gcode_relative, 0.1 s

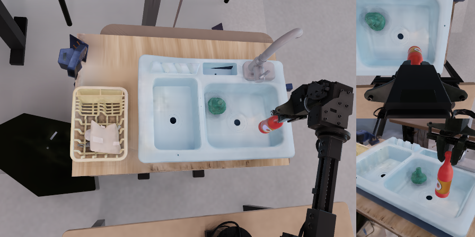R 283 -107 163, -2 -1 -100, -3 -100 1, 14. Camera 157 245 725, 22 -19 -96, -8 -98 18

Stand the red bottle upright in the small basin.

G91 G1 X0.0 Y0.0 Z0.0 A0.0 B0.0 C0.0 S0.0
